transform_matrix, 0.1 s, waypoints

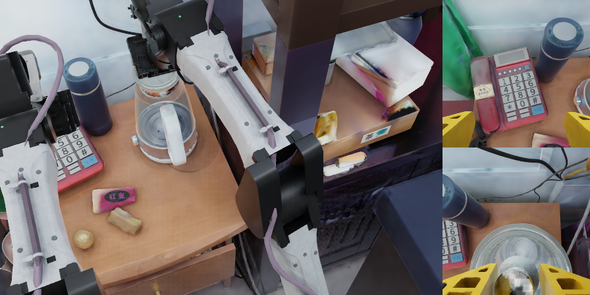R 525 -48 257, 59 7 -81, 3 -100 -6, 30. L 478 164 258, 73 -2 -68, -3 -100 0, 68. Camera -98 55 916, 52 -19 -83, -34 -94 0
right matrix: 0.808 0.034 0.588 0.525 -0.008 -0.998 0.069 -0.048 0.588 -0.060 -0.806 0.257; gripper: 0.030
left matrix: 0.680 -0.026 0.733 0.478 -0.018 -1.000 -0.018 0.164 0.733 -0.001 -0.680 0.258; gripper: 0.068

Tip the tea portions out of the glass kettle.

right matrix: 0.809 0.035 0.587 0.525 -0.007 -0.998 0.069 -0.048 0.588 -0.059 -0.807 0.258; gripper: 0.000
left matrix: 0.669 -0.031 0.742 0.478 -0.022 -1.000 -0.022 0.164 0.743 -0.002 -0.670 0.258; gripper: 0.070
